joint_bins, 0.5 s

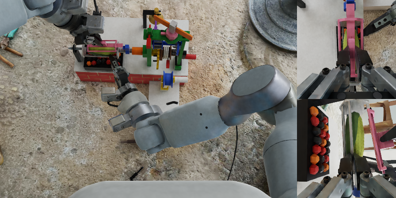R joints -6 84 -101 76 34 -37 63, 507 128 211, 88 42 -21, 23 -1 97, 4. L joints -34 -55 106 -73 -54 4 44, 532 154 262, 0 -39 -92, -100 6 -2, 8. Camera 104 12 1201, 26 0 -97, -1 -100 0

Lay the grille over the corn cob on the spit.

128 128 128 128 128 128 128 0 130 129 129 131 129 125 129 0
